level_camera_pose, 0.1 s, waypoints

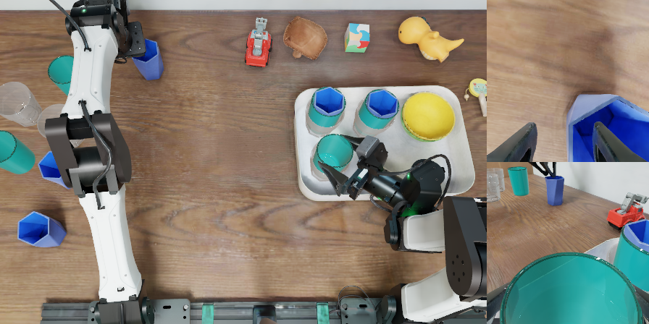R 192 784 286, -76 17 63, 64 -1 77, 73. L -259 807 551, -5 90 43, 98 -3 17, 38. Camera 906, 1 95 32, 100 -1 0
R548696322424517563564499577073 L435702388495590543598497517038

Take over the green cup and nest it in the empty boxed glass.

R547697322424517563564501577060 L437706387495592540599498517038
